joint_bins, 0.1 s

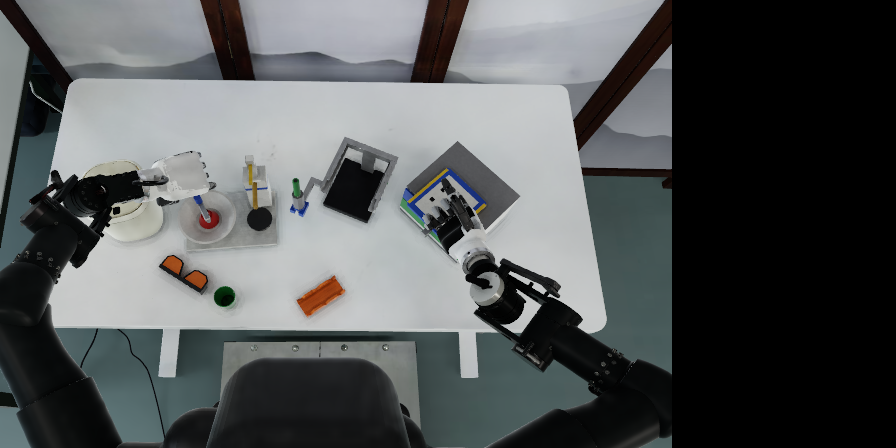R joints 52 -56 17 108 63 -30 26, 495 -247 257, 92 13 37, 40 -24 -89, 18, tips -55 127 176, -63 171 193, -61 125 142, -81 131 131, -100 135 121. L joints -95 31 46 -52 92 25 -34, 516 237 145, 0 -1 -100, 40 -92 0, 61, tips 43 98 194, 50 183 206, 49 121 147, 71 121 140, 92 120 134. Camera 59 -41 1165, 36 -1 -93, 0 -100 1

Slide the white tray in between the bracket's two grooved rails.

126 127 132 131 141 125 128 44 128 128 128 128 128 128 128 128 128 128 128 128 128 128 128 128 128 128 128 128 128 128 178 128 128 128 128 128 128 128 128 128 128 128 128 128 128 128
